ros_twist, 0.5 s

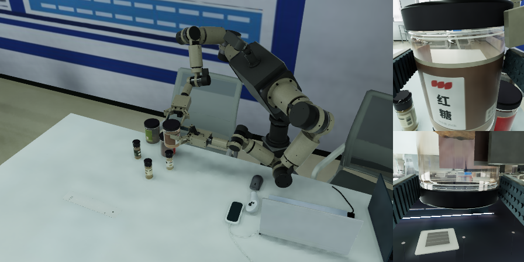R 491 27 252, 57 78 -25, -81 59 1, 70. L 496 56 225, 72 -70 0, -70 -72 0, 76. Camera 927 1531 1276, -29 -77 -56, -94 35 0

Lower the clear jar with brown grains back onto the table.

right_twist: {linear: {x: 0.001, y: 0.001, z: -0.002}, angular: {x: 0.02, y: -0.03, z: 0.00}}
right_gripper: {position: 0.032}
left_twist: {linear: {x: 0.007, y: -0.006, z: -0.001}, angular: {x: 0.00, y: 0.00, z: 0.00}}
left_gripper: {position: 0.075}
